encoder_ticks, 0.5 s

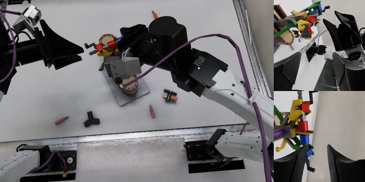R joints 44 75 69 -16 -10 -78, 310 -10 303, 53 76 -37, 44 13 89, 41. L joints -4 70 62 -22 59 -46, 276 125 299, 38 -89 -26, -18 -34 92, 66. Camera -30 -28 804, 33 -1 -94, -7 -100 -1
2548,2902,2833,1863,1929,1161,41,2003,2848,2754,1796,2721,1520,66

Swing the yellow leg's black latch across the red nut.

2533,2891,2834,1793,1916,1152,41,2003,2848,2754,1796,2721,1520,67
